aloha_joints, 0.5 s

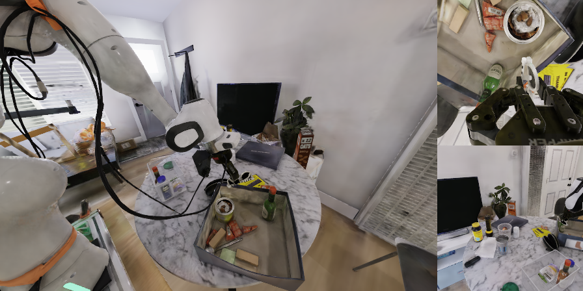R joints 46 19 -60 -144 21 170 -1, 497 -200 185, 21 -27 -94, 51 85 -13, 28. Camera 156 -430 567, 66 59 -47, 63 -77 -8
[0.798, 0.328, -1.049, -2.518, 0.367, 2.975, -0.022, 0.32]

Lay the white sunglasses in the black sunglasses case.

[1.206, 0.543, -1.226, -2.466, 0.333, 2.788, 0.319, 0.00]
